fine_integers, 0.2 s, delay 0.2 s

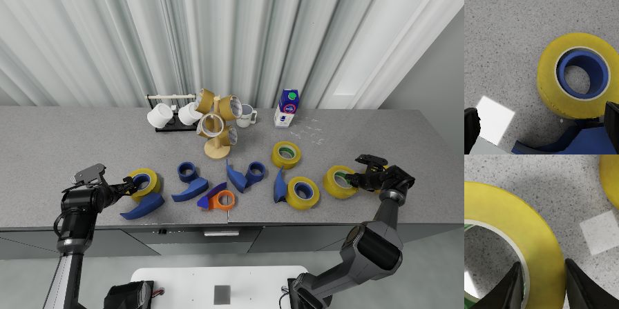R 358 -540 82, 38 -14 -91, -33 -94 0, 28. L 282 358 154, 51 22 -83, 50 -87 8, 99. Camera 0 1 783, 57 -5 -82, -2 -100 4
35761,-54036,8229,29619,-5090,6312,2777,28206,35800,15395,-28297,-7879,-8777,9931

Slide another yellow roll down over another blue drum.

37644,-48927,14367,29552,-4550,7578,1223,28212,35800,15398,-28301,-7881,-8765,9924
